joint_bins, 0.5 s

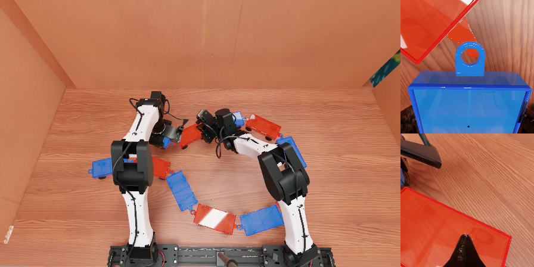R joints 28 132 86 10 -24 -18, 501 82 61, 46 70 -54, 84 -55 1, 0. L joints -1 130 107 -66 -1 103, 447 243 55, 2 1 -100, -97 24 -2, 70. Camera 17 54 890, 48 2 -88, 1 -100 -2

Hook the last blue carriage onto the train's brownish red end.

128 131 126 124 129 127 0 128 139 127 128 127 128 154
